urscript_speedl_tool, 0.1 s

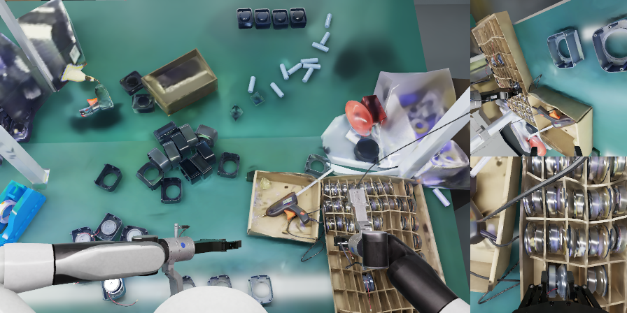R 346 1206 300, 0 94 34, 100 -1 2, 26. L 2 1078 255, 72 65 24, -69 68 24, 52. Camera 1269, 2 90 43, 100 -2 0

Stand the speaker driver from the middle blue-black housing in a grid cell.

speedl(in_tool([0.000, 0.000, 0.000, 0.00, 0.00, 0.00]), a=5) # right
rq_move(206) # right
speedl(in_tool([0.000, 0.000, 0.000, 0.00, 0.00, 0.00]), a=5) # left
rq_move(65) # left
